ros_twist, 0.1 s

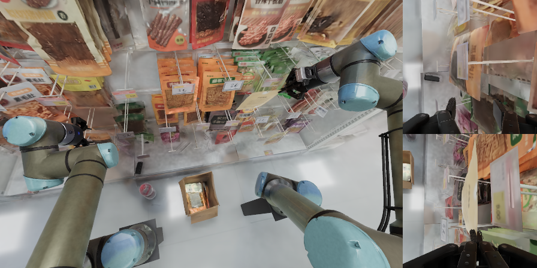R 412 -350 839, 42 14 -89, 91 -6 42, 1. L 459 496 653, 45 -3 -89, 89 -6 45, 54. Camera 24 160 1314, 45 -20 -87, -25 -96 9

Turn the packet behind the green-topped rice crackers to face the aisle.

right_twist: {linear: {x: -0.024, y: 0.004, z: 0.009}, angular: {x: -0.04, y: 0.01, z: 0.06}}
right_gripper: {position: 0.000}
left_twist: {linear: {x: 0.000, y: 0.000, z: 0.000}, angular: {x: 0.00, y: 0.00, z: 0.00}}
left_gripper: {position: 0.054}
